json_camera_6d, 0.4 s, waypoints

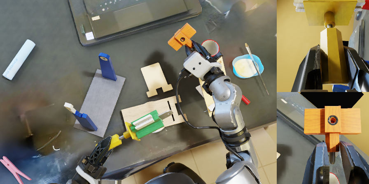R 144 -126 861, -43 -76 48, 65 -63 -42, 18. L -70 120 776, 56 -83 5, 22 21 95, 26. Camera 979, 0 -30 -95
{"right": {"position": [0.144, -0.126, 0.861], "rotation": [-0.625, -0.132, -0.769, 0.651, -0.633, -0.420], "gripper": 0.018}, "left": {"position": [-0.070, 0.120, 0.776], "rotation": [0.799, 0.522, -0.297, 0.217, 0.210, 0.953], "gripper": 0.026}}

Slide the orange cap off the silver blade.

{"right": {"position": [0.116, -0.164, 0.915], "rotation": [-0.441, -0.576, -0.688, 0.876, -0.443, -0.191], "gripper": 0.000}, "left": {"position": [-0.087, 0.138, 0.754], "rotation": [0.803, 0.529, -0.275, 0.266, 0.095, 0.959], "gripper": 0.000}}
